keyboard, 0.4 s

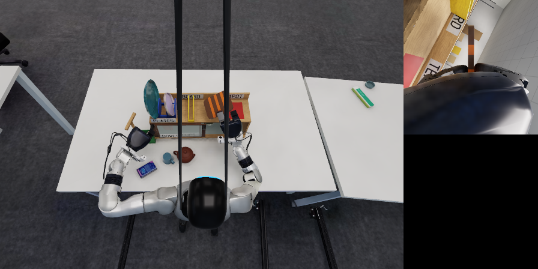R 98 767 516, -42 5 91, -45 -88 -15, 7, tips -18 73 116, -17 96 117, -53 46 56. L -248 853 422, -10 85 52, 77 -26 58, 39, tips 10 60 125, 15 114 123, 51 52 62. Camera 1049, 2 89 46, 100 -2 0

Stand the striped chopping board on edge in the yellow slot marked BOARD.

R> a69 r35 w16 i3 e1 l29 x7 L> z7
